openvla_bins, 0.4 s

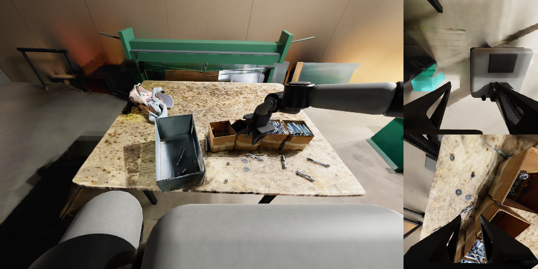R 198 19 570, -7 72 69, -42 -65 63, 38. L -178 559 718, 0 59 81, 100 0 1, 89. Base. Camera 564, 0 -70 -71

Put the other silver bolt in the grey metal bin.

209 145 132 124 157 167 109 128 128 128 128 128 128 252 128 128 128
